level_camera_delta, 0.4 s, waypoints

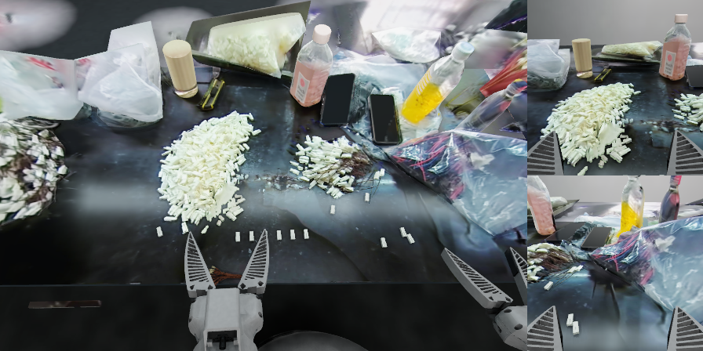R 453 530 114, -1 47 88, 100 -2 2, 119. L -37 495 131, -6 40 91, 100 2 6, 119. Base. Camera 639, 5 88 46, 100 -5 0

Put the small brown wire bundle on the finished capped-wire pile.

R516500473500504500500 L500499500 B519500519
